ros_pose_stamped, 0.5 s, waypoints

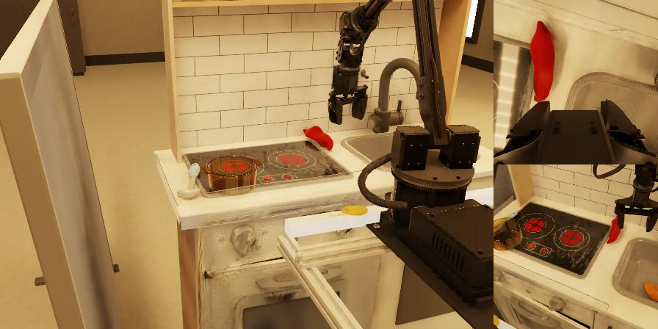R 388 -84 133, 1 -1 -100, 30 -95 1, 50. Camera -479 381 442, 88 -26 -40, -28 -96 1
pose: {position: {x: 0.3878, y: -0.0843, z: 0.1334}, orientation: {x: 0.988, y: 0.152, z: 0.006, w: 0.005}}
gripper: {position: 0.0505}

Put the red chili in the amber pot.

pose: {position: {x: 0.4123, y: -0.0417, z: 0.1249}, orientation: {x: 0.997, y: 0.081, z: 0.000, w: 0.003}}
gripper: {position: 0.0510}
